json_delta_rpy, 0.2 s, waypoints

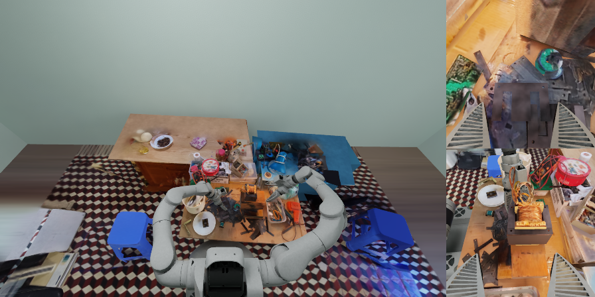R 501 -321 299, 4 57 -82, 100 -9 -2, 119. L 533 -14 49, 10 -37 -92, -93 -35 4, 113. Camera -69 18 1460, 65 -2 -76, -1 -100 2

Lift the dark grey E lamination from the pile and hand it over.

{"right": {"position": {"x": 0.5, "y": 0.5, "z": -0.2}, "rotation": {"roll": 0.1, "pitch": -0.1, "yaw": 0.0}, "grip": 1.00}, "left": {"position": {"x": -0.9, "y": 1.3, "z": -11.6}, "rotation": {"roll": 0.3, "pitch": 0.0, "yaw": -0.3}, "grip": 0.95}}
